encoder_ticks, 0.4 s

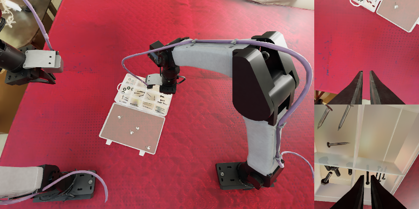R joints 36 131 97 -56 0 -45, 349 -61 17, 0 -1 -100, 99 -16 0, 10. L joints 10 95 86 -78 13 92, 306 327 199, 9 -20 -97, -99 -13 -6, 10. Camera 50 12 562, 40 -4 -92, -5 -100 2
2453,3541,3149,1412,2051,1537,10,2160,3123,3025,1155,2191,3100,10

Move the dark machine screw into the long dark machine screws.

2455,3549,3151,1419,2051,1544,10,2160,3123,3025,1155,2191,3100,9
